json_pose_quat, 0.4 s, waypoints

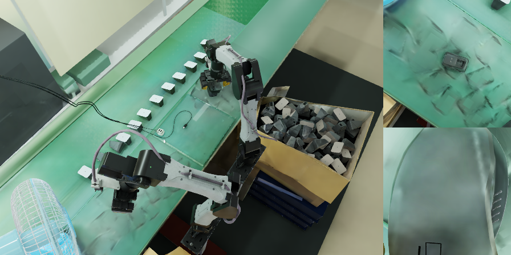R 315 -388 80, 3 -1 -100, -68 -74 -1, 86. L 244 288 312, 42 22 -88, 56 -83 6, 93. Camera -103 396 1167, 30 -42 -86, -82 -57 0
{"right": {"position": [0.315, -0.388, 0.080], "rotation": [0.002, 0.932, -0.363, 0.016], "gripper": 0.086}, "left": {"position": [0.244, 0.288, 0.312], "rotation": [0.042, -0.924, -0.292, -0.242], "gripper": 0.093}}

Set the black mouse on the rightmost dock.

{"right": {"position": [0.315, -0.389, 0.080], "rotation": [0.003, 0.932, -0.363, 0.018], "gripper": 0.067}, "left": {"gripper": 0.094}}
